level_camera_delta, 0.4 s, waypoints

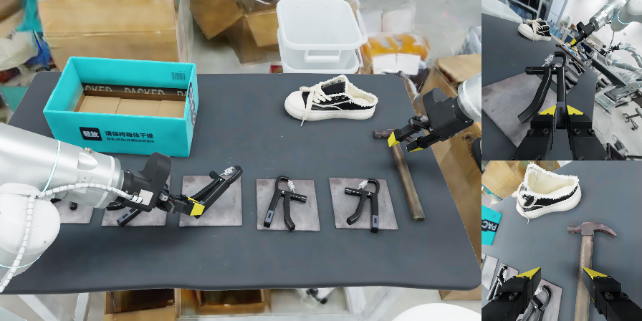R 429 768 689, -47 87 17, 88 45 15, 66. L -78 758 484, 80 59 11, 47 -49 -73, 16. Camera 849, 2 77 63, 100 -2 0

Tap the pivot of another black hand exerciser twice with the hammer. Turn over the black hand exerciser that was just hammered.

R494481499503497512501 L497481492488493469484
